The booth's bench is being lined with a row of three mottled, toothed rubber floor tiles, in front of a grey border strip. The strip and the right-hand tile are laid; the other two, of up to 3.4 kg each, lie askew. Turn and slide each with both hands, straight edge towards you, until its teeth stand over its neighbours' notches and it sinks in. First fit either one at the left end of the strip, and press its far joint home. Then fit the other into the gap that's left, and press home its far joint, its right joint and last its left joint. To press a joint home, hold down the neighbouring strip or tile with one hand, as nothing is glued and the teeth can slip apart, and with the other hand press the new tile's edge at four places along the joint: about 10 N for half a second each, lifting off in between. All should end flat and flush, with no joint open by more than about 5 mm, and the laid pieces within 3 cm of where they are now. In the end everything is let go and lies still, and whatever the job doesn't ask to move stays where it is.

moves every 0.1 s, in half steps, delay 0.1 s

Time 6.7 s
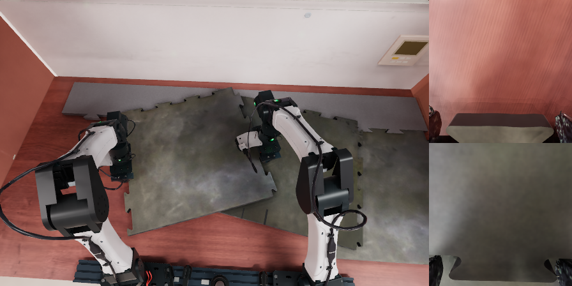C563 R537694341496600494475505597061 L413698325478597492475502597062

R500500500500500500460 L503500499499500497460
R500498500500500500460 L501498503501500498460
R500500500500500500460 L501498503501500498460
R500500500500500500460 L503498503501500498460
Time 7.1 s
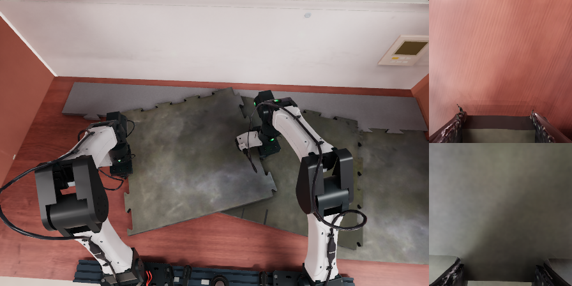C563 R537694341496600494475504597044 L413698324479597491475503597044

R500500500500500500460 L503498503501500498460
R500492500505500504490 L501478504506500502490
R499484502511500506490 L498460506511500506490
R499478502512500508490 L496446505514498509490
R499470502512498510490 L496432505516498509490
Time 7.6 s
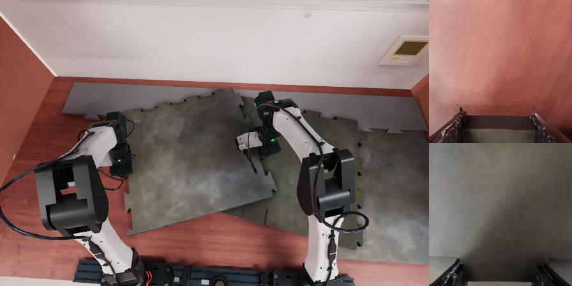C563 R537694341496600497475502597044 L413698324479597491474503597044

R497470501510498509490 L496438505516500509490
R497470501508498507490 L496448505514500509490
R499468502509500505490 L496456505512500508490
R499466502510500503490 L496456505512500508490
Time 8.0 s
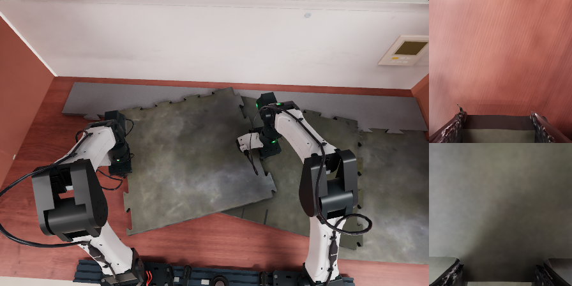C563 R537695341493600498475501597044 L413695324478597493474501597044

R499466502508500502490 L496458505512500508490
R499466502508500502490 L496458505512500508490
R499466504508500502490 L496462507510500507490
R498466506510500503490 L496464513510500507490
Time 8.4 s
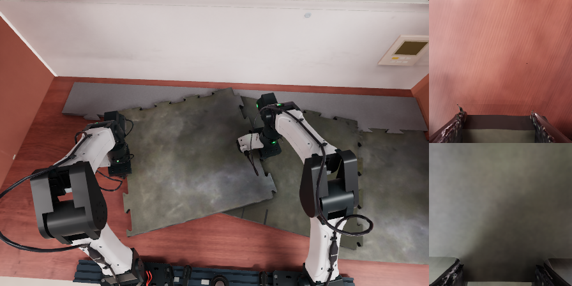C563 R537695340492600497474501597044 L413694323478597493474501596044

R499468510510500501490 L497468518511500506490
R500468513510500501490 L498474520511500506490
R500472513508500500490 L497480522511500504490
R498480512506500500490 L498486518507500504490
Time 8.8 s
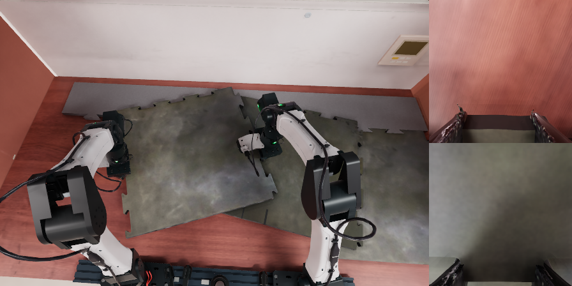C563 R537693340492600499474499597044 L413691322477597495474499596044

R496486511 L497492516505500504490
R496488511 L495494515
R496488511 L495494515
R497490510 L496494513
